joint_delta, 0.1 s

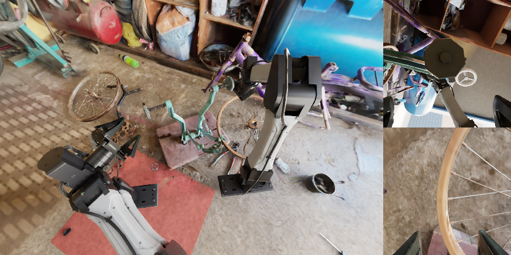R joints -12 116 77 -24 2 50, 460 -333 228, 43 -13 -89, -81 -49 -32, 48. L joints 43 10 9 -13 81 -93, 189 180 394, 79 -62 -4, 21 21 95, 90. Camera -60 -3 790, 51 -6 -86, -12 -99 0

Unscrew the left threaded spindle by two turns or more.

R494459497457494479501 L500500500500500500501
